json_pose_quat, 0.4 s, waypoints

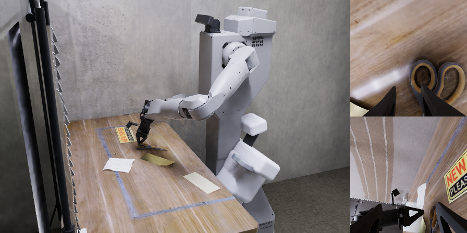R 435 -273 142, 91 41 0, 9 -19 -98, 64. L 539 -6 50, 27 -12 -95, -45 -89 -1, 29. Camera 957 1766 874, -32 -88 -34, -94 34 0
{"right": {"position": [0.435, -0.273, 0.142], "rotation": [0.549, -0.630, 0.319, -0.447], "gripper": 0.064}, "left": {"position": [0.539, -0.006, 0.050], "rotation": [0.028, 0.962, -0.228, 0.148], "gripper": 0.029}}

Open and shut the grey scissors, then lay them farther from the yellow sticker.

{"right": {"position": [0.435, -0.272, 0.142], "gripper": 0.065}, "left": {"position": [0.540, -0.013, 0.012], "rotation": [0.036, 0.963, -0.225, 0.145], "gripper": 0.030}}
